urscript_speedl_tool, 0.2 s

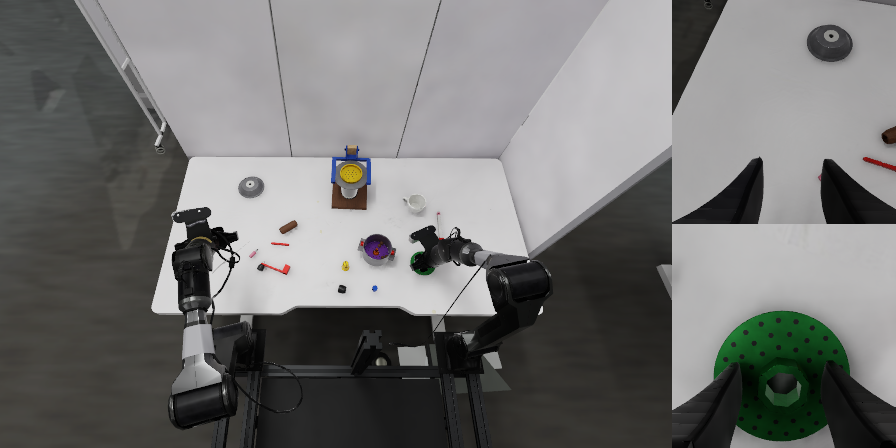R 289 1021 416, -10 97 24, 90 -1 43, 45. L -316 797 396, -16 75 64, 97 1 24, 32. Camera 1043, 1 88 47, 100 -1 0

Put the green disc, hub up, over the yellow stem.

speedl(in_tool([-0.005, -0.001, 0.000, -0.01, -0.02, -0.06]), a=5) # right
rq_move(150) # right
speedl(in_tool([0.000, 0.000, 0.000, 0.00, 0.00, 0.00]), a=5) # left
rq_move(172) # left
